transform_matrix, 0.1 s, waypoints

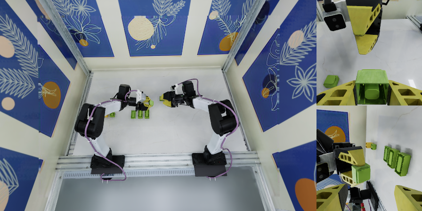R 346 -36 148, 10 95 -31, 3 -31 -95, 53. L 328 44 144, 2 -96 -29, -100 -1 -3, 31. Camera -167 -5 965, 51 0 -86, -2 -100 -1
right matrix: 0.995 0.027 0.096 0.346 -0.083 -0.313 0.946 -0.036 0.055 -0.949 -0.310 0.148; gripper: 0.053
left matrix: -0.023 -1.000 0.021 0.328 -0.289 -0.014 -0.957 0.044 0.957 -0.028 -0.289 0.144; gripper: 0.031

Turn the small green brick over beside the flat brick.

right matrix: 0.987 0.026 0.157 0.364 -0.109 -0.611 0.784 -0.040 0.116 -0.791 -0.601 0.124; gripper: 0.054
left matrix: 0.002 -1.000 -0.018 0.307 -0.612 0.013 -0.791 0.097 0.791 0.013 -0.611 0.122; gripper: 0.000
